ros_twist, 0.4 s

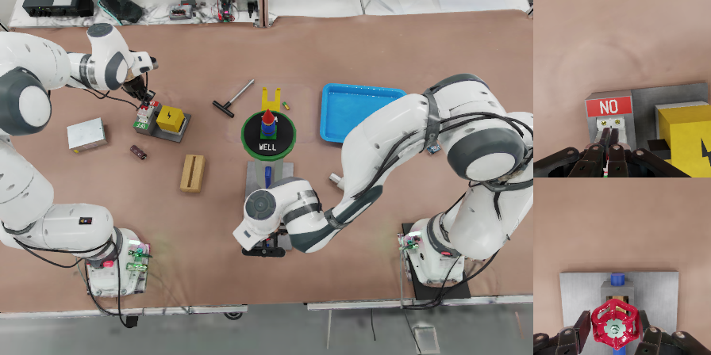R 26 22 77, 4 -2 -100, 6 100 -2, 50. L 526 461 91, 0 0 -100, -38 -93 0, 0. Camera -194 11 1120, 37 1 -93, -3 -100 -2

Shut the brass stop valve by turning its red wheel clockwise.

right_twist: {linear: {x: -0.001, y: 0.001, z: 0.001}, angular: {x: 0.08, y: 0.00, z: -1.68}}
right_gripper: {position: 0.011}
left_twist: {linear: {x: -0.001, y: -0.001, z: -0.001}, angular: {x: 0.00, y: 0.01, z: 0.00}}
left_gripper: {position: 0.000}
